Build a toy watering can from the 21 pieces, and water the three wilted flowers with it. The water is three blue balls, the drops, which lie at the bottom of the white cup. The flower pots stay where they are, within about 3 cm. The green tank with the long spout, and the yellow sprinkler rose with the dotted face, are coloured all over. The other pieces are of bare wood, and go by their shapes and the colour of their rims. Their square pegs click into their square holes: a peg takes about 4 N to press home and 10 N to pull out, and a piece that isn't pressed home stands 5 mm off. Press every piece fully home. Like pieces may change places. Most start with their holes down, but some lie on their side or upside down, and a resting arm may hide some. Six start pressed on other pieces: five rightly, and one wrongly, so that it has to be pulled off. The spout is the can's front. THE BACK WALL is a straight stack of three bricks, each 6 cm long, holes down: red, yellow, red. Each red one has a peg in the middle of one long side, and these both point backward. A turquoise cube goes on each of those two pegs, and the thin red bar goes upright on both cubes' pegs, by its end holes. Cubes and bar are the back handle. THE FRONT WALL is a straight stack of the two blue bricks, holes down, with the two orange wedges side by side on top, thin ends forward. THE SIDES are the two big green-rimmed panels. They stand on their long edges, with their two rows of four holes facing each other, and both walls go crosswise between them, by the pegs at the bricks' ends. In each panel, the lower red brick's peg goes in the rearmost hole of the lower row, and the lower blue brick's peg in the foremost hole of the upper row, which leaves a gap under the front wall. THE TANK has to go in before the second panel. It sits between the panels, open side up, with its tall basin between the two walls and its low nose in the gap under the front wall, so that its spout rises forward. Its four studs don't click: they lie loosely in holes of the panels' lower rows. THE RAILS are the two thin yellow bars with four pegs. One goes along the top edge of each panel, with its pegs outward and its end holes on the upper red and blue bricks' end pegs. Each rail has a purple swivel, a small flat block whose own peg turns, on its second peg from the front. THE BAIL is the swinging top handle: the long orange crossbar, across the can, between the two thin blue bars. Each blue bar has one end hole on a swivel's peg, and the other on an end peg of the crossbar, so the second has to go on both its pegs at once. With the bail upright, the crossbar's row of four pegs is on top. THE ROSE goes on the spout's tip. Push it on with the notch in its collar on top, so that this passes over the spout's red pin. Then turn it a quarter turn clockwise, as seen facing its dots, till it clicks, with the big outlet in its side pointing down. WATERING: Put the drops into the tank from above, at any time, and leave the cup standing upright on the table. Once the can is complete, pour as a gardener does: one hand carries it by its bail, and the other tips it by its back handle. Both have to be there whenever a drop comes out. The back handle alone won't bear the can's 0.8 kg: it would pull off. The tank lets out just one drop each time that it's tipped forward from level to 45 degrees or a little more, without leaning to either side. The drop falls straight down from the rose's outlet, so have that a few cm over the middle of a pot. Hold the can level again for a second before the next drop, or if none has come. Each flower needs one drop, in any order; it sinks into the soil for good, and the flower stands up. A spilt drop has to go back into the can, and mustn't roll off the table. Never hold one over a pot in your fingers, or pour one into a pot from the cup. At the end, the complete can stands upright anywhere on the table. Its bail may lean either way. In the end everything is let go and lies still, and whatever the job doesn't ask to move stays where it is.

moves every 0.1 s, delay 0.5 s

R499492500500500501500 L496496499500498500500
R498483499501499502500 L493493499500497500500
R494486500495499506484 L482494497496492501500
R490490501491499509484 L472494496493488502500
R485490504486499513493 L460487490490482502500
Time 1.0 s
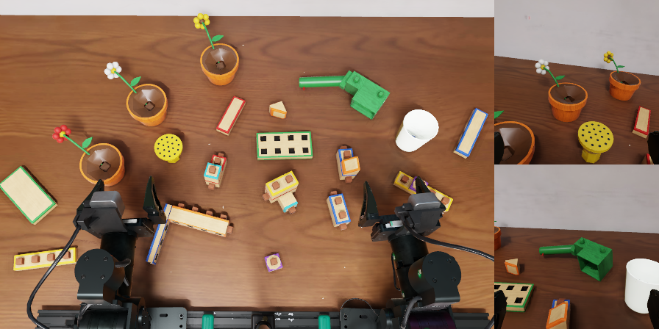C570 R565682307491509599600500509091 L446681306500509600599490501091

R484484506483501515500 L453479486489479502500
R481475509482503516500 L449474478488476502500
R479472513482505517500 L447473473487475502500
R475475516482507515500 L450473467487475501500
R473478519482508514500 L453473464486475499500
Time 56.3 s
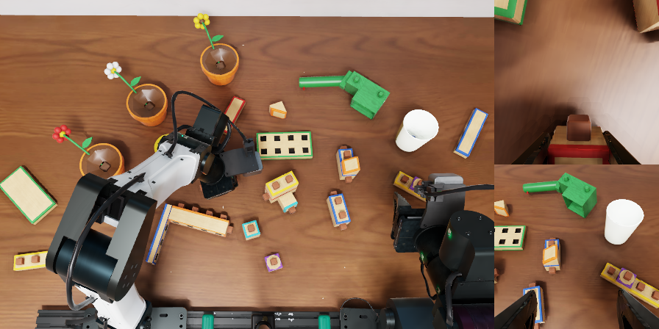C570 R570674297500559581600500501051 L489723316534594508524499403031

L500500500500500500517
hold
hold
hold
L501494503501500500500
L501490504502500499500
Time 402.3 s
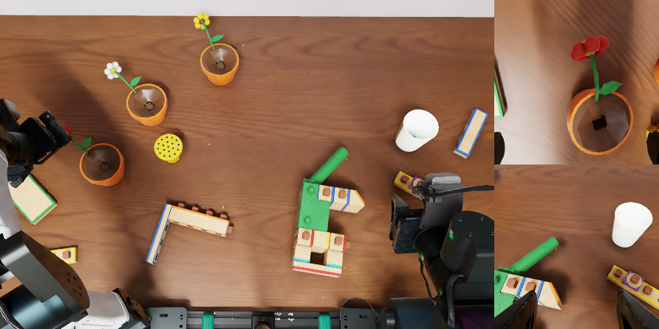C570 R568673297496558581600501505050 L399688321497594535577480561090

R508506501499505499500 L492553480493497504500
R508506501499505499500 L497553483493497501500
R508506501499505499500 L499542485494498501500
R508506502499505499500 L498532487495498501500
R508506501499505499500 L497519488496498501500
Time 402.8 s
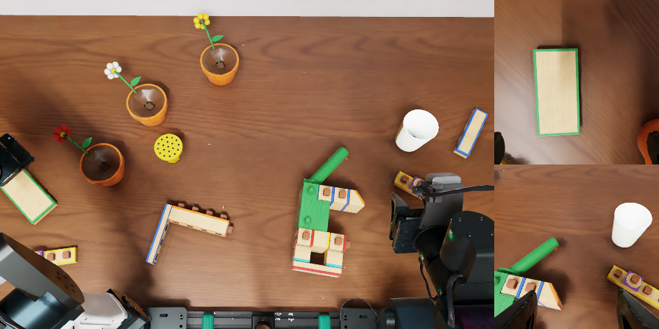C570 R568673297496558581600501505050 L383694313478593531572494569090

R507505501499504499500 L497513489496497501500
R507505501499504499500 L497510489496497501500
R507504501499504499500 L497509490496497502500
R507504501499504499500 L497509489496497502500
R507504501499504499500 L497508490497497502500
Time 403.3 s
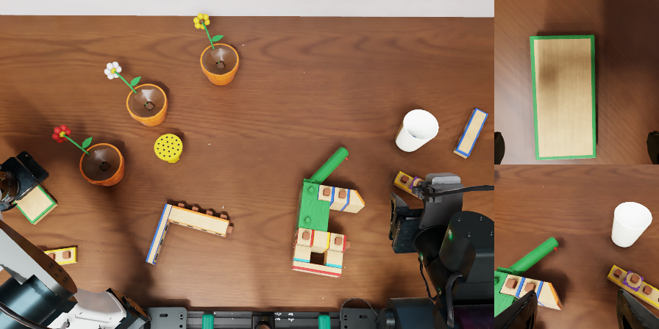C570 R568673297496558581600501504050 L383708311478593528573496569090

R507504501499504499500 L498508490497497501500
R507504501499504499500 L498508490497497501500
R506504501499504499500 L498507490497497501500
R504503501 L498508490496497501500
R502502501 L498507490496497501500
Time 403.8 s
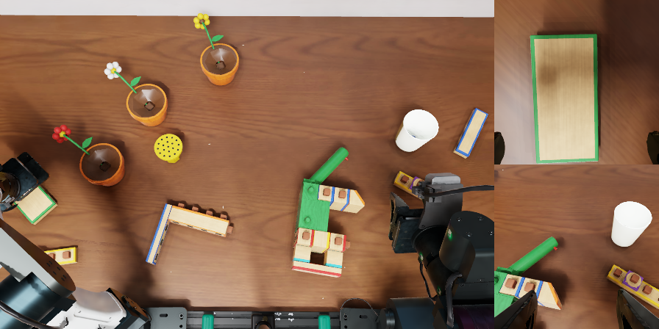C570 R568673297496558581600501504050 L382709311478593528573497569090

R501502501 L498507490497497501500
L498507490497497501500
L498507490497497501500
L498507490497497501500
L498507490497497501500
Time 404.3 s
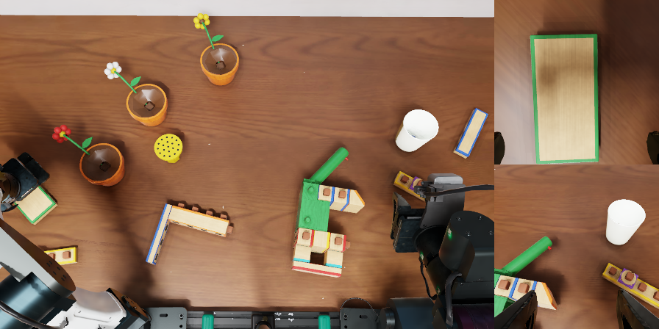C570 R570674297500558581600500500050 L382709311478593528573497569090

L498505491497498501500
L498503494498498501500
L498501497
L499501498
L499501498
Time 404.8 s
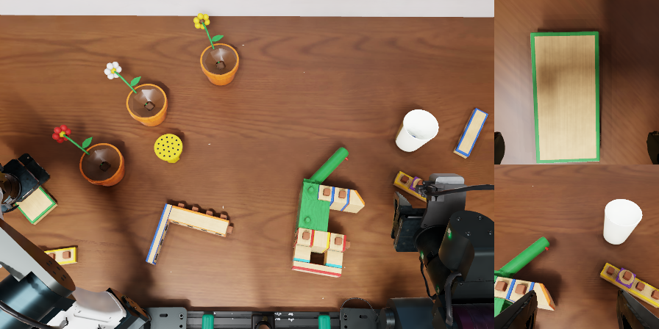C570 R570674297500558581600500499050 L383710311478594527572497569090

L499501498
hold
hold
hold
hold
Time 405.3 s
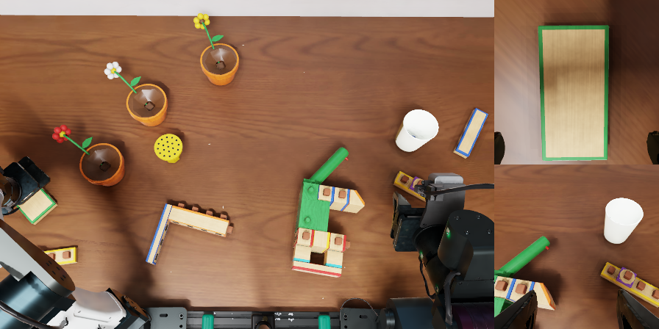C570 R570674297500559581600500500050 L382711309477594525571499570090

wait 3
L500502501
L499504502
L498509503
L498514504
L498518504500500500500
L498520504
L498521504
L498520504
L499517503
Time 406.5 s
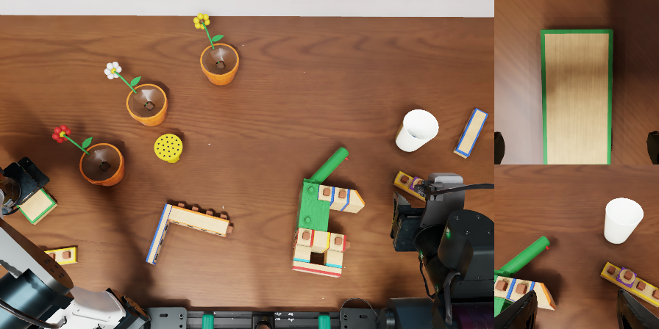C570 R570674297500559581600500500050 L381713310476594525571499570090

L499514503
L500511503
L500509502
L501506501
L501504501
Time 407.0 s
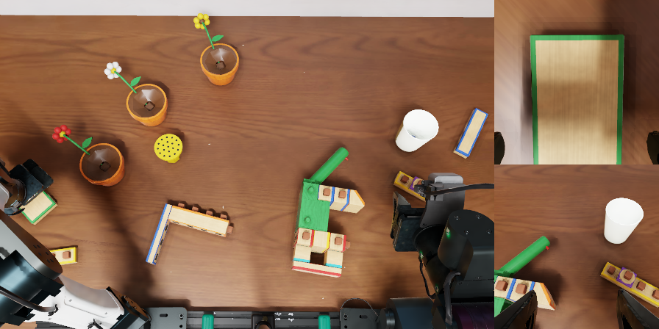C570 R570674297500559581600500500050 L379721312475593526571500570090

L501503501
L501502501
L501502501
L501502501
L501502501
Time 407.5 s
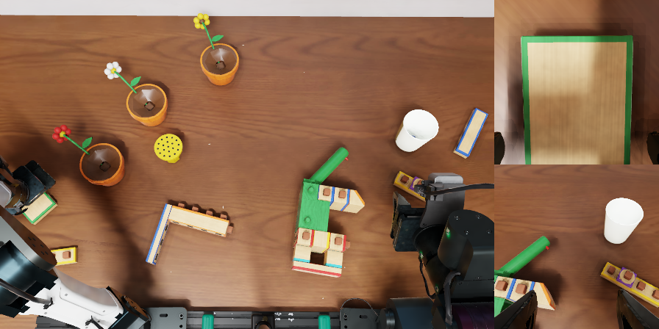C570 R570674297500559581600500500050 L378724312475594525571500570090

L501501501
L501501501
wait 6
L501500501500501500460
L501500501500501500460
L500500501500501500460
L500499501500501500460
L501499501500501500460
L501499501500501500460
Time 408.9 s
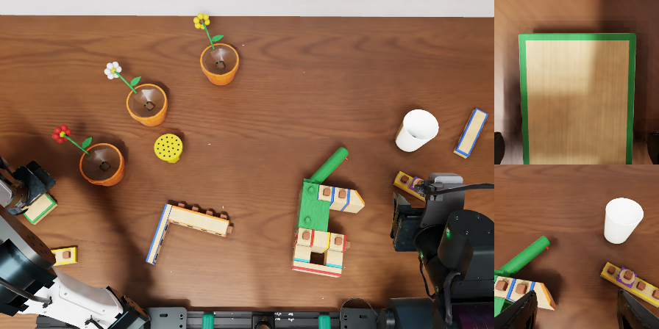C570 R570674297500559581600500500050 L378725312476594525571500570069

L500499501
hold
hold
hold
hold
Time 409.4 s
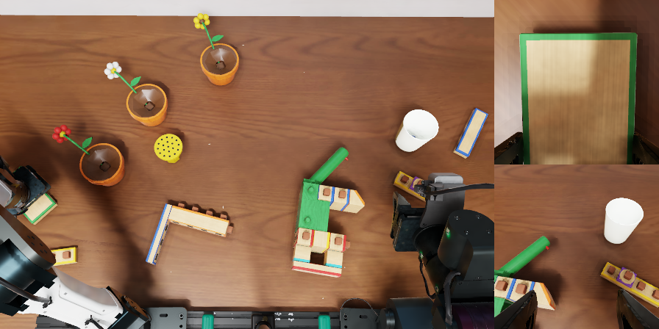C570 R570674297500559581600500500050 L378725312476594525571500570063

hold
R500503500498499501500 L496490505502500501490
R500506500496499501500 L492480510503500503490
R499516499491499503500 L491471510503500503490
R499523497487499505500 L490462511504500503490
R497533494480498510500 L489447511505500504490
R495540491475498515500 L489432513506501506490
R491541488473498521500 L492420517508501507490
R487538486474499526500 L496416519508501507490
R483530485476501531500 L508425523507503506490
R480524484478502534500 L518435529507504505490
R478515486482505537500 L532456535505506503490
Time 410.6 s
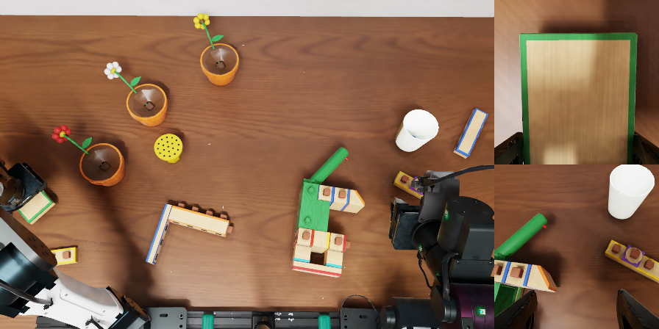C570 R570684296497573568600506497050 L379719311479596521571500570063

R478507490485508539500 L540471538503507502490
R479499495488512541500 L550481539502508502490
R480493499490515541500 L554486540502508502490
R484487504494516539500 L557490536501507501490
R488483508497517537500 L559493533501506501490
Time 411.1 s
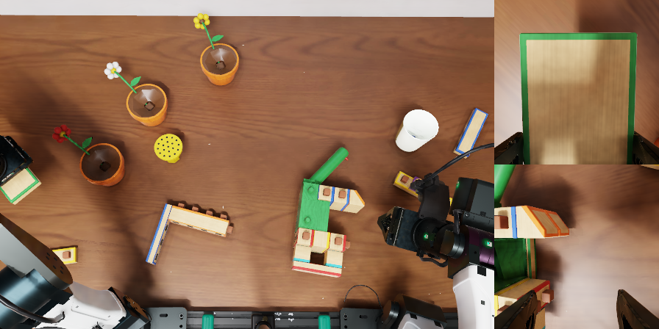C570 R566702286468590530589540478050 L385695319480595524575500566063

R493483511500516530500 L561494529501506501490
R496483512502514524500 L563492527501506502490
R497485510503510517500 L564490523502506502490
R498488508503507512500 L564490521502506502490
R499490506504505507500 L565490515502506502490
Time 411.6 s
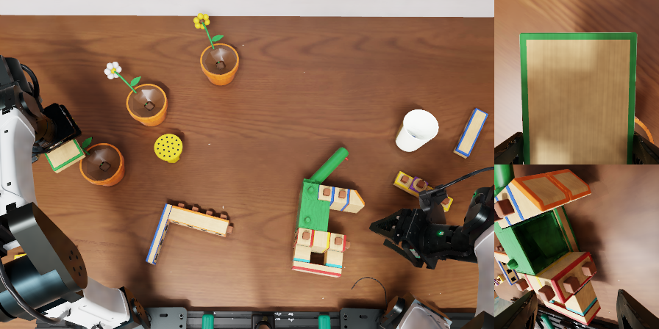C570 R560703283433570524553568450050 L411693334485596525586500551063

R500492504504504505500 L566491512503506502490
R500493503503503504500 L567491506503506502490
R499493503503502504500 L567491502503506502490
R499494502503502503500 L567491498504506502490
R500494503503502503500 L567491495504506502490
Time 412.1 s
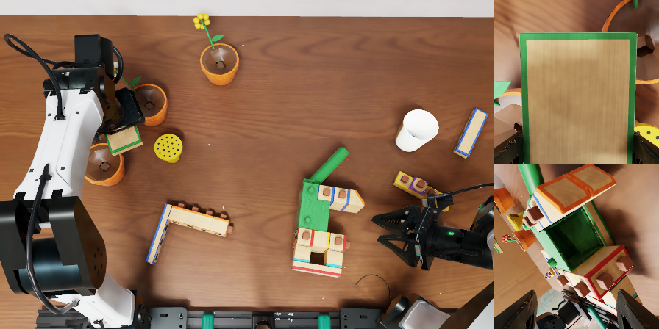C570 R559700286424557531533576443050 L441693341488596525593502536063

R500494502503502503500 L566490489504506502490
R500494502503502503500 L566490486505505502490
R500494502502502503500 L564491481505505501490
R500494503502502503500 L563491478506506501490
R500494503502503503500 L560491473505506501490
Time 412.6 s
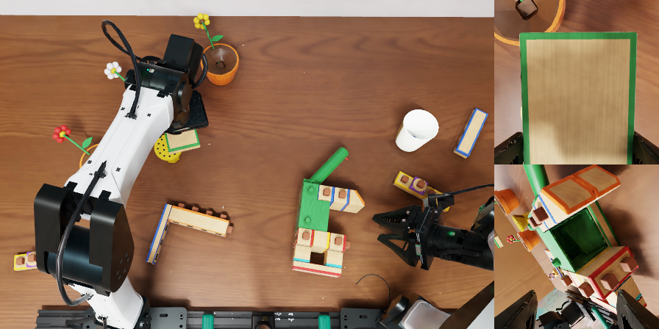C570 R559700286423556532532576444050 L472693339491596527598504520063

R500494503502503503500 L560490470506506500490
R500494503502502503500 L558490467506506500490
R500495503502502503500 L555491464506506500490
R500495503502503503500 L552491460506506499490
R500494503502503503500 L549492458506506499490
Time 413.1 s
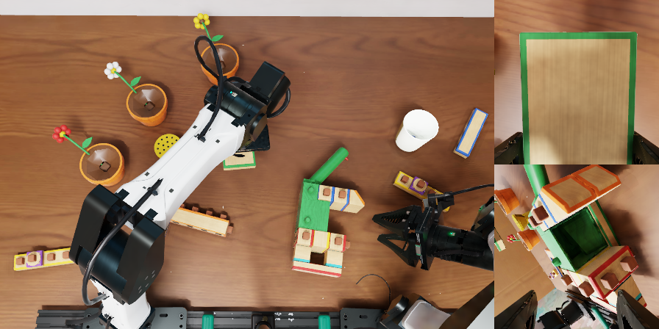C570 R559700286423556532532576444050 L501693327493595529600506505063

R500494503503503503500 L543493459506505498490
R500494503503502503500 L538494462506504498490
R500494503502502503500 L527497471506502498490
R500495503502502502500 L521499480505501498490
R500494503502502502500 L512501490505499499490
